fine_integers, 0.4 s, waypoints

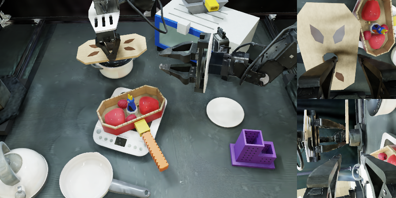R 19 -21 159, 32 94 -8, -6 -7 -100, 33. L 48 105 161, -6 -10 -99, -98 -17 7, 36. Camera -425 2 559, 63 2 -77, 1 -100 -2
1894,-2149,15879,-16325,2977,-2232,3326,4783,10508,16138,23160,-19499,291,3593

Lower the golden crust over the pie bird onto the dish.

1900,-2145,15886,-16319,2980,-2226,3154,3738,9836,15650,23237,-19558,184,2168
